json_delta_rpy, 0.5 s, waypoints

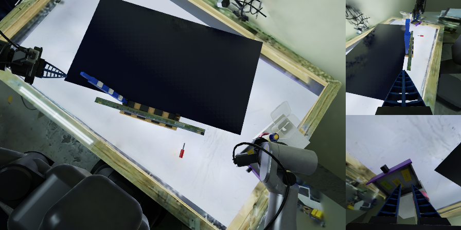R 489 -341 61, 12 -5 -99, 64 77 3, 28. L 271 396 186, 41 -75 -53, -88 -48 1, 0. Camera 249 -66 927, 18 9 -98, 60 -80 4

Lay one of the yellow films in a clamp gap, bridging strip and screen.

{"right": {"position": {"x": 9.2, "y": 1.8, "z": 0.5}, "rotation": {"roll": -3.3, "pitch": -1.2, "yaw": 17.7}, "grip": 0.28}, "left": {"position": {"x": -0.2, "y": -0.1, "z": -0.1}, "rotation": {"roll": 0.0, "pitch": -0.1, "yaw": 0.0}}}
